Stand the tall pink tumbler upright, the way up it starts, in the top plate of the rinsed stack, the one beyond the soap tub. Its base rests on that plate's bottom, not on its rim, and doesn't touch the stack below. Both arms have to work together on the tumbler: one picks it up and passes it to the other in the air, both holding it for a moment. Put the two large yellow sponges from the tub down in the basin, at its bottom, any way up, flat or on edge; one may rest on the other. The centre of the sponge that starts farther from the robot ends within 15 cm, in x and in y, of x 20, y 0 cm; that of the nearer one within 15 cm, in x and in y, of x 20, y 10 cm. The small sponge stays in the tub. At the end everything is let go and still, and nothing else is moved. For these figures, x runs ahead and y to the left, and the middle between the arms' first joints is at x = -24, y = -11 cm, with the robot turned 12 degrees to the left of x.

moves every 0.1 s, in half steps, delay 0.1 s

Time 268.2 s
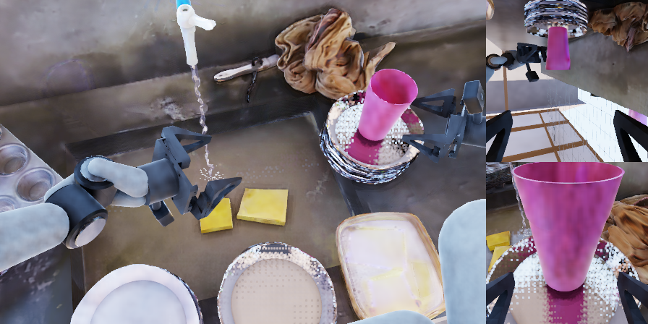C560 R577673380409521536537500593090e610607297 L488648342578535551445500584089e421576264

R516488492
R515482491
R521480491
R521480491
R512490493
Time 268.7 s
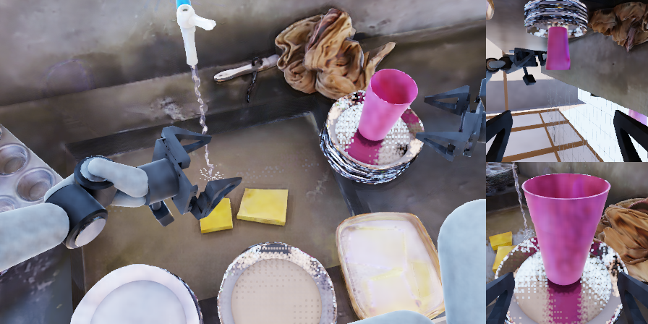C560 R581669379409521537537499593090e611604296 L488648342578535551445500584089e421576264

R501498496
R497502497
R499502498
R499502498
R499502496
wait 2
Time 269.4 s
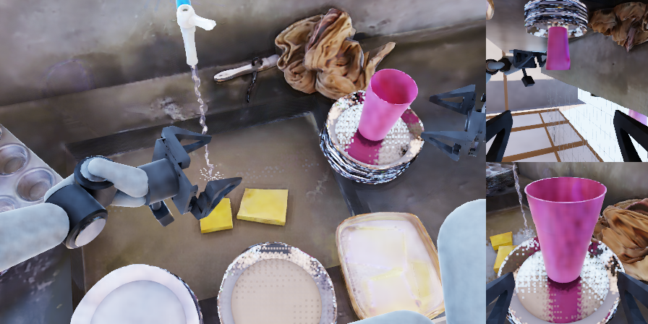C560 R583668378409521537538500593090e611603295 L488648342578535551445500584089e421576264

hold
hold
hold
hold
hold
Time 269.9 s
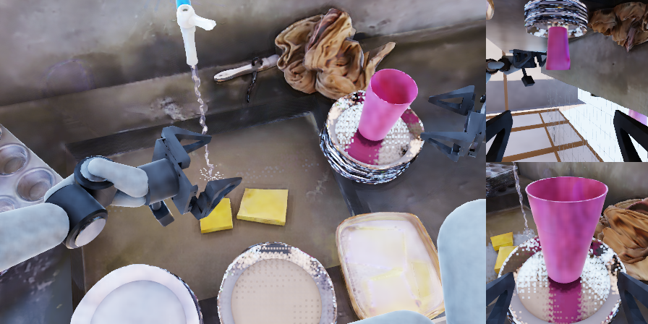C560 R582668378409521537538500593090e611603295 L488648342578535551445500584089e421576264

hold
hold
hold
hold
hold
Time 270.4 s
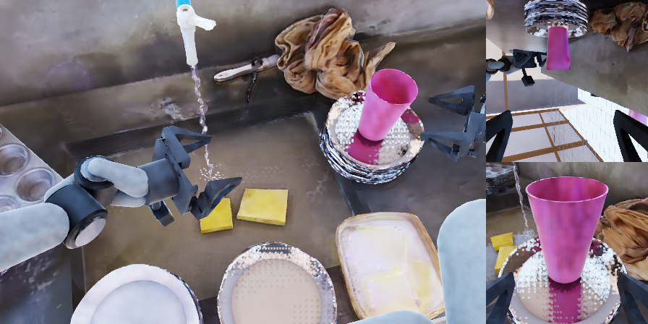C560 R582668378409521537538500593090e611603295 L488648342578535551445500584089e421576264

hold
hold
hold
hold
hold
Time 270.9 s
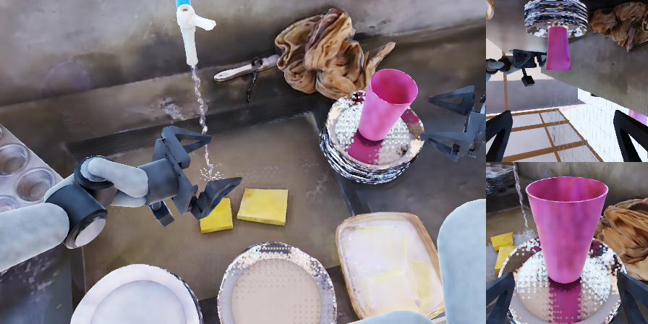C560 R582668378409521537538500593090e611603295 L488648342578535551445500584089e421576264

done
